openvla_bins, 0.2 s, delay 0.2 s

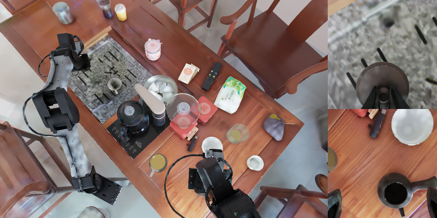R 144 220 667, -2 -4 100, 100 4 2, 89. L -408 -222 971, -12 -9 99, 97 -24 10, 13. Camera 896, 0 -34 -94

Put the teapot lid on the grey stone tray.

89 135 143 139 128 120 230 119 134 139 127 128 125 0
